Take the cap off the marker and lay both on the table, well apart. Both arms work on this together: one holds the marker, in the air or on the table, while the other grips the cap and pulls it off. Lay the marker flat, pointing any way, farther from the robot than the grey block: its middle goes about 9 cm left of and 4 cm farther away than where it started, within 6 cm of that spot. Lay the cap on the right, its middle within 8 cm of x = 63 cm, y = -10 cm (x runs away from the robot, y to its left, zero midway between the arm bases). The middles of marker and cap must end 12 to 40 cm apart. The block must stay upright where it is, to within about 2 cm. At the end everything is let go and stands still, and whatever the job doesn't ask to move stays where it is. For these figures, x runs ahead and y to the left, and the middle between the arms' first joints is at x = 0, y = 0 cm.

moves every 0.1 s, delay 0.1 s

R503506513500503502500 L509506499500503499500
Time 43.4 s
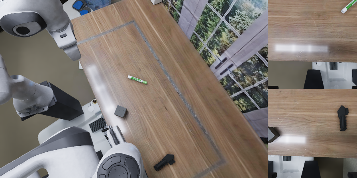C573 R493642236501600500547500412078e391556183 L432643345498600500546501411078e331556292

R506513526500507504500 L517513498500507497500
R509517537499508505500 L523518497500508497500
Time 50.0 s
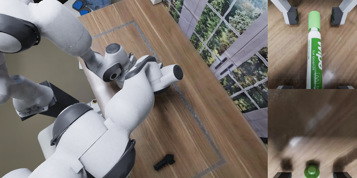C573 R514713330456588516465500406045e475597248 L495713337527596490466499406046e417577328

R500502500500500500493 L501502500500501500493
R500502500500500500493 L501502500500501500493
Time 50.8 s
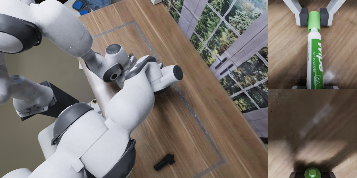C573 R514713330456588516465500406015e475597248 L495713337527596490465500406017e418577328

R500499499500500500494 L499500500500500500493
R500499499500500500494 L499500500500500500493
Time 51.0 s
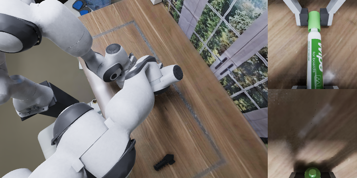C573 R514713330456588516465500406015e475597248 L495713337527596490465500406017e418577328

R505499498500500500494 L499500500500500500493
R510499496
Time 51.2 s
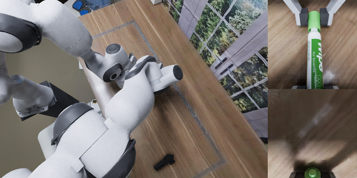C573 R514713330456588516465500406015e475597248 L496713336527596490465500406017e418577328

R514500495
R515501495 L498501501
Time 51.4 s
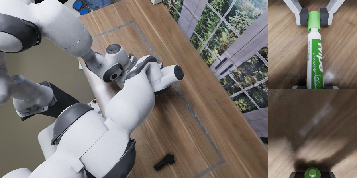C573 R516713329456588516465500406015e475597248 L496713336528596490465500406017e418577328

R514501495 L496502502
R509500496 L497502501
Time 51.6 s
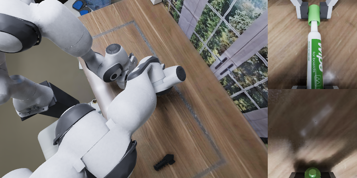C573 R519713327456589516465500406015e476598247 L495713337527596490465500406017e417577328

R504499500 L502500499
R505500500 L502500499
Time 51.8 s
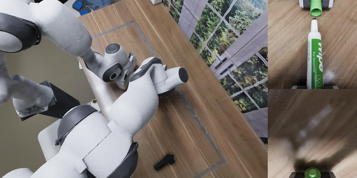C573 R520713327456588516465500406015e477598247 L495713337527596490465500406017e417577328

R507501498 L502500499
R504501499
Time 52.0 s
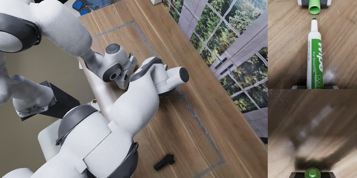C573 R521713327456588516465500406015e477598247 L495713337527596490465500406017e418577328

hold
hold
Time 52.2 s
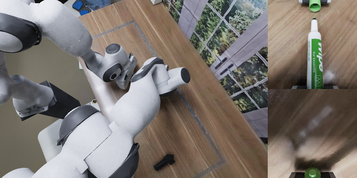C573 R522713327456588516465500406015e477599247 L495713337527596490465500406017e418577328

hold
hold
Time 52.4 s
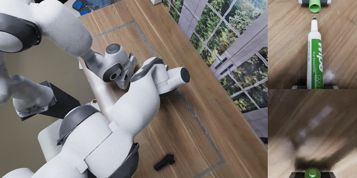C573 R522713327456588516465500406015e477599247 L495713337527596490465500406017e418577328

hold
hold
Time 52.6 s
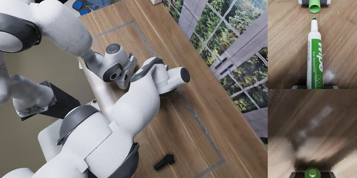C573 R522713327456588516465500406015e477599247 L495713337527596490465500406017e418577328

hold
R506493493 L499492508
R511485487 L498484516
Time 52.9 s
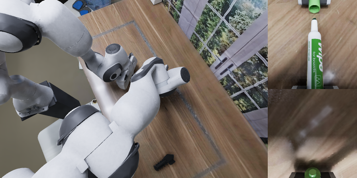C573 R522713326456588516465500406015e477598246 L495713337527596490465500406017e417577328

R516484480 L497482525
R516489478 L495487526
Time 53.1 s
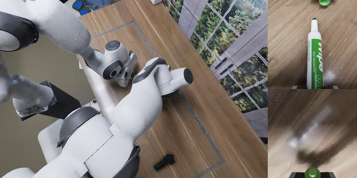C573 R527708321456588516465500406015e478596244 L495708344527596490465500406017e414574329

R516498478 L496497526
R517500478 L497499527
